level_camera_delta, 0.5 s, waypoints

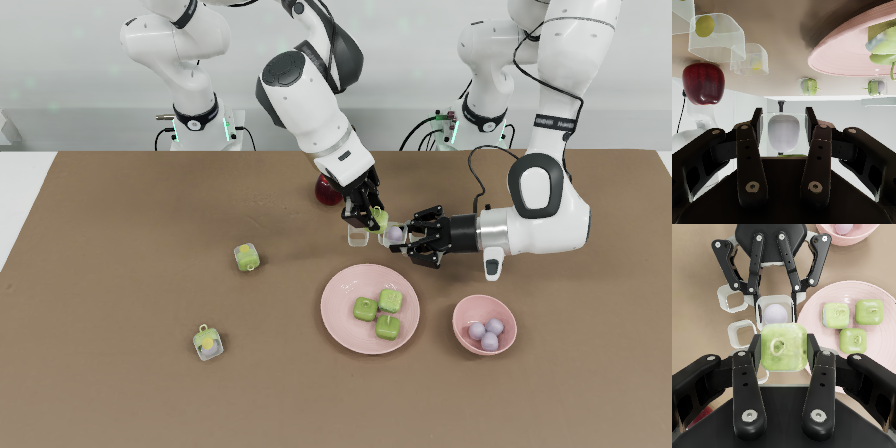R 92 703 537, 47 88 -8, -24 4 -97, 45. L 143 779 538, -89 41 19, -20 1 -98, 44. Camera 880, 2 81 59, 100 -2 0

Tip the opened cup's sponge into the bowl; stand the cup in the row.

R503560451518504498475 L564491442500496502476
